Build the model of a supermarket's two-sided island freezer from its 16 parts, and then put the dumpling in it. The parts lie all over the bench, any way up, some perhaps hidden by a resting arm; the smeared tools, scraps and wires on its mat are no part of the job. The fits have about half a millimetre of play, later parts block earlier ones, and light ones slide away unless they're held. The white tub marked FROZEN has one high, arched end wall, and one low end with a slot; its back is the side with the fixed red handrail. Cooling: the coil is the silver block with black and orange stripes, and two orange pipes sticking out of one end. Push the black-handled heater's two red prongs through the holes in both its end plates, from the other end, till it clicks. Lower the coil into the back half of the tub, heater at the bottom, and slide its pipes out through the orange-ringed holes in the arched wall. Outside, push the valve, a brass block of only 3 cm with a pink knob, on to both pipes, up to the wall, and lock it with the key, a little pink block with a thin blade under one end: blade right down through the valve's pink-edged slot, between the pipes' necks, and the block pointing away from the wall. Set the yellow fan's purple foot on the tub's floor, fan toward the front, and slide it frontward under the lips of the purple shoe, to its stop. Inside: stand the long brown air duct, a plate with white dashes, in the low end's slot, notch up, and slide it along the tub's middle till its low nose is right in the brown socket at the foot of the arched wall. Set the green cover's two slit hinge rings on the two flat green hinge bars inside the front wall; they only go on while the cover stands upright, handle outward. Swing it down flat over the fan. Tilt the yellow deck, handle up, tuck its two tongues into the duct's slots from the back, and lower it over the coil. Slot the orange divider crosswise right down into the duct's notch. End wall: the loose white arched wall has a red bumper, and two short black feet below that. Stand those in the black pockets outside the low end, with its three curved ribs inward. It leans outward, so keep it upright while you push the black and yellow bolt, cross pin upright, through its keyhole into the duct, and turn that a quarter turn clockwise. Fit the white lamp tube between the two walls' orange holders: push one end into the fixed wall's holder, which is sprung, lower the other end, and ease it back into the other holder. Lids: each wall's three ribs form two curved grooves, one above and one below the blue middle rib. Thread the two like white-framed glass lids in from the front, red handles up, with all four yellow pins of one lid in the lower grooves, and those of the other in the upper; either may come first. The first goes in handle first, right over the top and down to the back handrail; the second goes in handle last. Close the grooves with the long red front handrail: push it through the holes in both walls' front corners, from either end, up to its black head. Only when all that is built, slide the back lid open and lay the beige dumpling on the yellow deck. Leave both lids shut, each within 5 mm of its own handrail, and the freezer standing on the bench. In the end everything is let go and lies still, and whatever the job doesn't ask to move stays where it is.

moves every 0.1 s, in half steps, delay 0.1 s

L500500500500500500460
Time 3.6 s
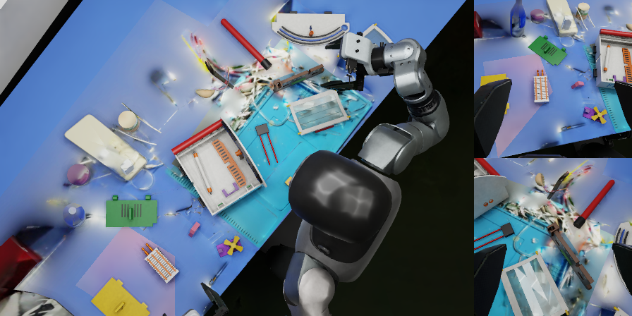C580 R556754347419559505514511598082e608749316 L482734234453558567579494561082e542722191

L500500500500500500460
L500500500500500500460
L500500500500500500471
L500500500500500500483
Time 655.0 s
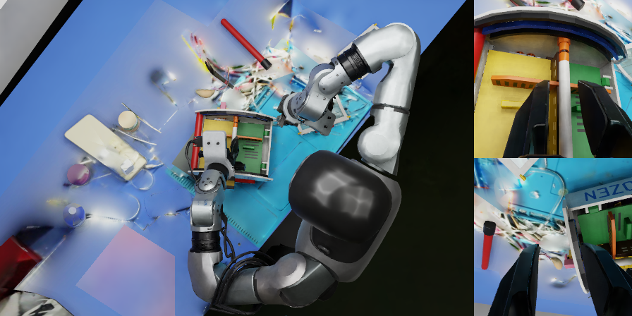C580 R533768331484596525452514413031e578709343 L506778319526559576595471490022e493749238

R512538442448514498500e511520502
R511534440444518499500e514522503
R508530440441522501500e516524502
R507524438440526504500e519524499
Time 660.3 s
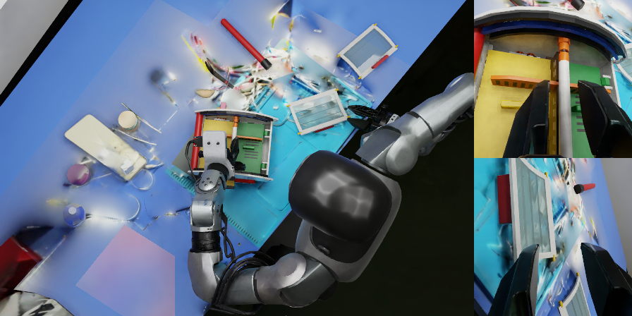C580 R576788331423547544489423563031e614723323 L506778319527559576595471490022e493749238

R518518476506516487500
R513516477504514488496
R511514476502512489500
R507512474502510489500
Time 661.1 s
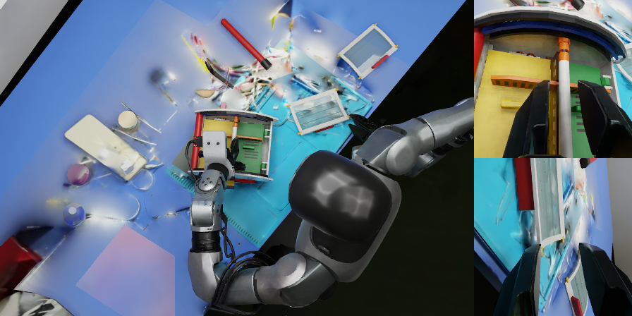C580 R578792328437548561491418556028e618730314 L506778319527559576595471490022e493749238

R503506479500504493500
R503506479501504494500
R502506477501506494500
R502506477500504493500
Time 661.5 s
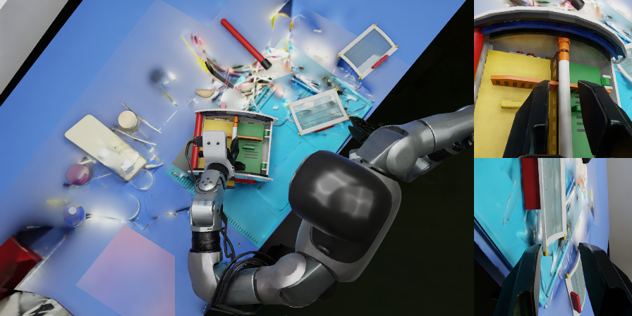C580 R578793327442548566490416553028e619733311 L506778319527559576595471490022e493749238

R500506478500504493500
R500506478501504494500
R501506476501506494500
R502504477502504492500
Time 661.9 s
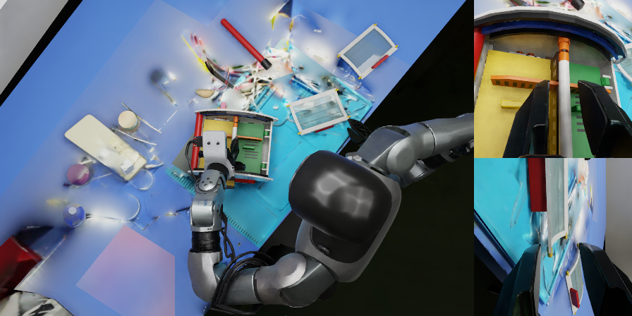C580 R577794326446547569490414550028e619736308 L506778319527559576595471490022e493749238

R501504480500502493500
R501502483
R501500483
R501500483
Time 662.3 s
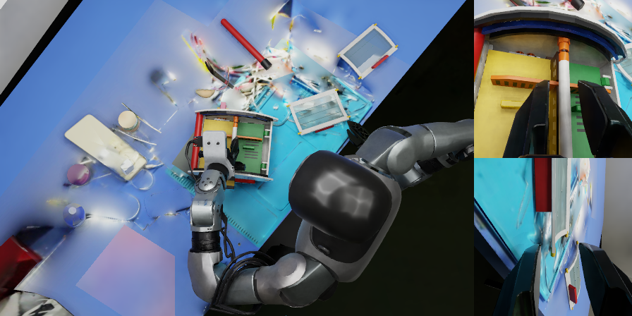C580 R577795325449547572488413548028e619738306 L506778319527559576595471490022e493749238

R501500483
R502500482
R501500483
R502500484
R502500484
R502500484
R502500484
R502500484
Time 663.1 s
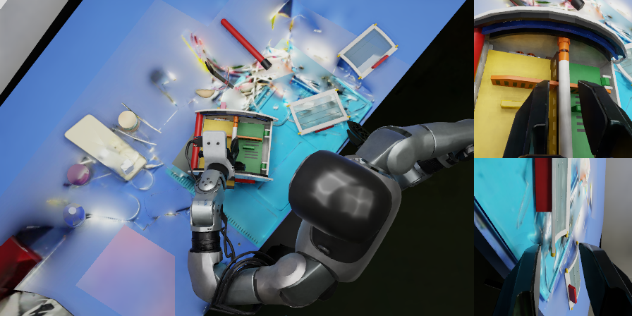C580 R577795325448547572488413548028e619738306 L506778319527559576595471490022e493749238

R503500486
R501500490
R501500494
R502500496
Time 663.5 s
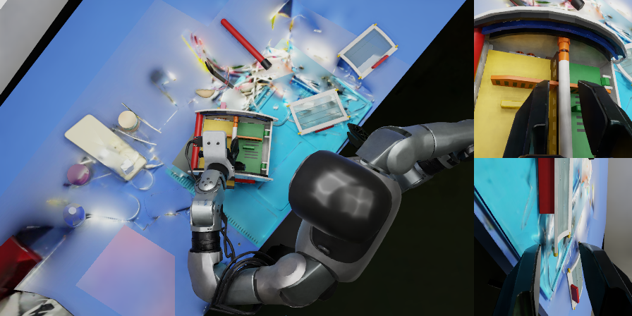C580 R577795324448548571488414550028e619737305 L506778319527559576595471490022e493749238

R502502496
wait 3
R495500503
R491500508
R486498512
R487498513498502501500
